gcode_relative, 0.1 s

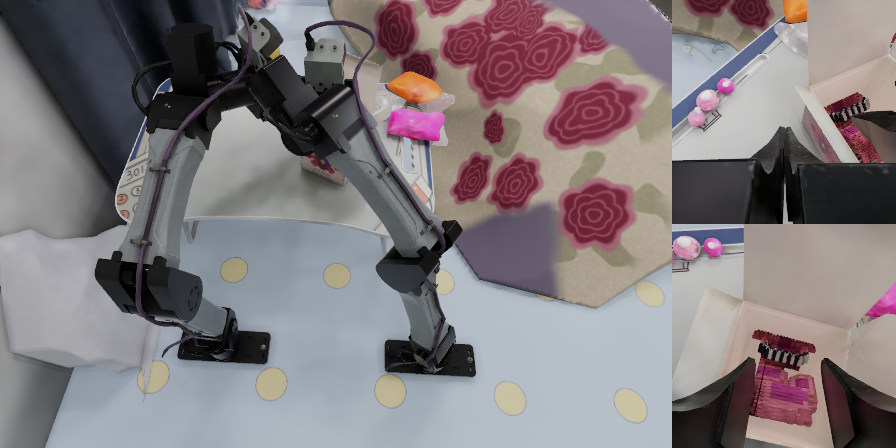R 343 5 113, 87 -22 -44, -18 -97 13, 54. L 386 94 128, 63 -73 -26, -75 -66 0, 0. Camera -171 -14 638, 49 1 -87, 5 -100 2

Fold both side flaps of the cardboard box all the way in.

T1 G91 G1 X-4.4 Y0.0 Z7.2 A1.0 B-0.8 C1.0 S33.0
